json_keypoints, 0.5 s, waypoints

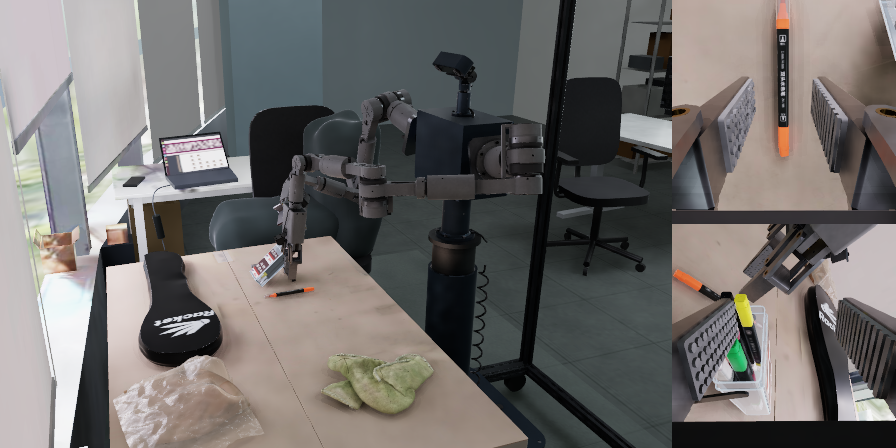R 444 -173 156, 41 85 -34, 64 0 77, 57. L 478 -37 75, 10 0 -99, 0 -100 0, 34. Camera 938 1614 847, -32 -88 -34, -94 34 0
{"right": {"points": [394.6, -275.3, 196.5, 419.2, -173.4, 126.5, 468.1, -173.5, 185.9]}, "left": {"points": [466.0, -37.6, 194.8, 478.5, -64.3, 75.4, 478.2, -10.3, 75.5]}}

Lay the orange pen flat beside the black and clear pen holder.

{"right": {"points": [392.0, -295.3, 213.5, 416.2, -193.6, 142.8, 466.0, -193.5, 203.3]}, "left": {"points": [466.1, -37.5, 194.7, 478.6, -65.3, 75.2, 478.4, -9.0, 75.4]}}
